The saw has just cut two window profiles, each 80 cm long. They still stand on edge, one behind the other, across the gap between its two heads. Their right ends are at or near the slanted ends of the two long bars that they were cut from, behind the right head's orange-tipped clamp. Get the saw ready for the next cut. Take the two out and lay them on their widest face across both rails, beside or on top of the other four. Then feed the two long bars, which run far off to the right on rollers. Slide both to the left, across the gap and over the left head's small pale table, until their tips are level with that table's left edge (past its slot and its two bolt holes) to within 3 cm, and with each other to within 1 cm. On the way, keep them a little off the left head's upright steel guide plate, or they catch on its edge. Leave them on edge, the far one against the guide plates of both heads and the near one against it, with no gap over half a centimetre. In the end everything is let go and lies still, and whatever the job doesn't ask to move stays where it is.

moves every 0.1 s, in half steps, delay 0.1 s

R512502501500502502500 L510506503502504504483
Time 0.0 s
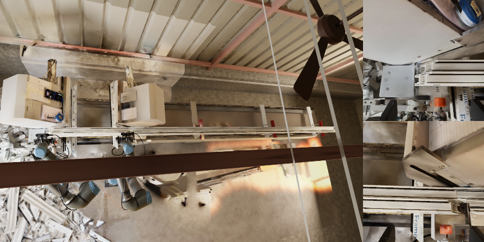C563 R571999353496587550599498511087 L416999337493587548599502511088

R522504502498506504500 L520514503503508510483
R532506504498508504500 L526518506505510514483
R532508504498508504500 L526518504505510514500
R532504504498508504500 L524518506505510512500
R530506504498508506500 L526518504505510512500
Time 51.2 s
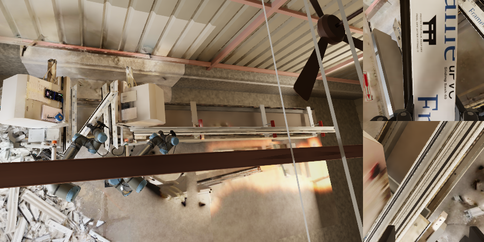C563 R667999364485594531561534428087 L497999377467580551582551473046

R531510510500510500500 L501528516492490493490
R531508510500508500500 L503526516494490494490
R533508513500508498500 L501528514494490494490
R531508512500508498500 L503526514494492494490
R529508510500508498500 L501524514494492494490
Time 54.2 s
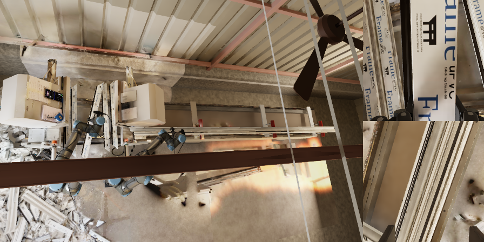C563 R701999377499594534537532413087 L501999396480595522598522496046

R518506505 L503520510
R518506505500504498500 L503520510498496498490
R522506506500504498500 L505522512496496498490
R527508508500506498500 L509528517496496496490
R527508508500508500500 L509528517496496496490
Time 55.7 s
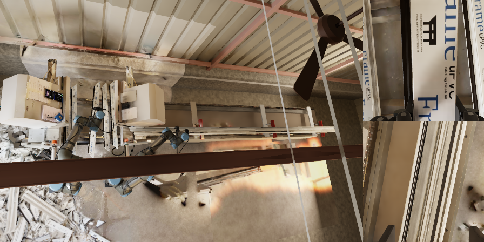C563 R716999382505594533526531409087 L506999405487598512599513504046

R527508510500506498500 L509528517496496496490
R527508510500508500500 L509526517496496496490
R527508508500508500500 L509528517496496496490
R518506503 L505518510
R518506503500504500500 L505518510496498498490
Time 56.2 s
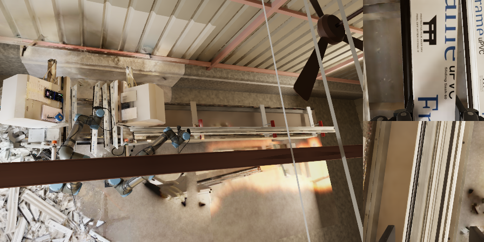C563 R721999385508594533521531407087 L508999409490599509599509506046

R520508505500504498500 L505522510
R527510508500506498500 L509530515496498498490
R527510508500508498500 L509530515496496496490
R527508510500508500500 L509528515496496496490
R527508508500508500500 L507530515496496496490
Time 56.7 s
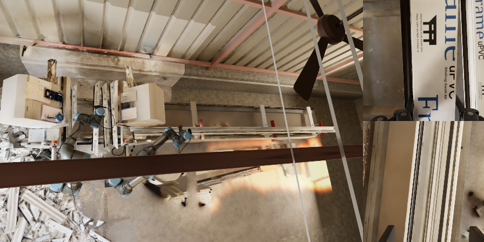C563 R727999386510594533517531406087 L509999412493600506599507508046

R527508508500506500500 L507530513496498498490
R527510508500506498500 L509528515496498496490
R518506505 L505518510
R518508505500504500500 L505520508
R520508505 L503524508498498498490
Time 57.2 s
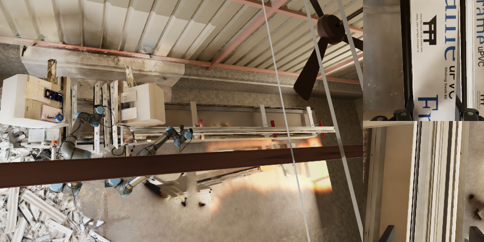C563 R731999388512594533514531406087 L511999414495600504599505509046

R526512506500504500500 L507532511
R526510506500504500500 L507532511496496496490
R526510506500506498500 L507532511
R528510506 L507530511
R528512506500504500500 L505532510498498498490
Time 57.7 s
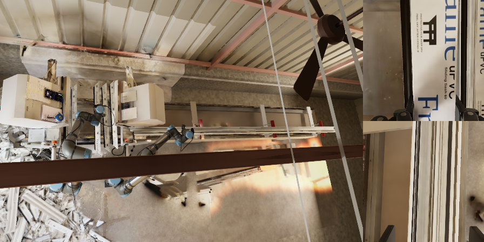C563 R736999390513594532511531406087 L512999416497600502599503511046

R528512506500504500500 L507530511
R518508503 L506520506
R514508501 L502518504498500498490
R516506503 L502520502
R518510503 L502524504
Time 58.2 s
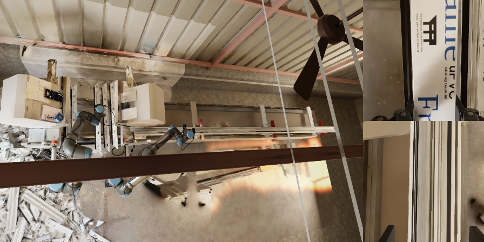C563 R741999391514594532509531405087 L513999418498600501599502512046

R518510503 L502522504
R516510501 L502520502
R514508501 L502518502
R512508501 L502518500
R512506501 L502518500
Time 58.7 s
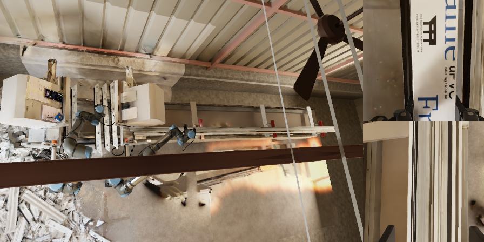C563 R744999392514594532509531405087 L514999419498600501599501512046

R510506501 L502516500498498498490
R510506501 L502514500
R508506501 L502512500
R508506501 L500510502
R508504501 L500510502
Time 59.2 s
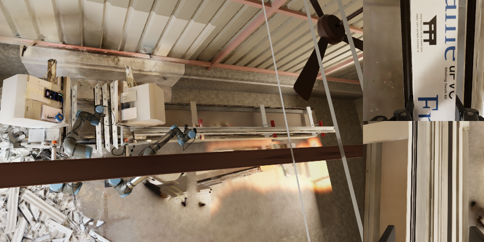C563 R746999392514594532509531405087 L514999419499600500599501513046

R508504501 L500508502
R506504500 L500508500
R504504498 L500508500
R506504498 L500508500
R506504500 L500508500
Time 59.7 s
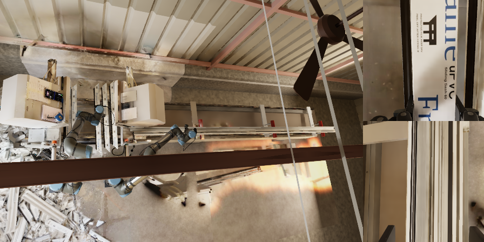C563 R747999392514594532509531405087 L514999419499600500599500513046

R506504500 L500508500
R504504500 L500508500
R506504500 L500508500
R506504500 L500508500
R506502500 L500508500
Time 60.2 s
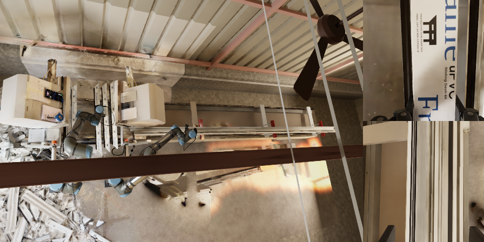C563 R748999393514594532509531405087 L514999419499600500599500513046

R504502498 L500508500
R504504498 L500508500
R504504498 L500506500
R502504500 L500504500
hold
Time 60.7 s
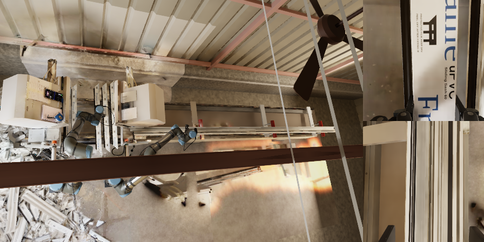C563 R749999393514594532509531405087 L514999419499600500599500513046

hold
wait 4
R501504492502502500472 L500500500500500500522
R501508486504502500472 L500500500500500500522
R499506484504502500474 L500500500500500500522
R499500484504500500490 L500500500500500500516
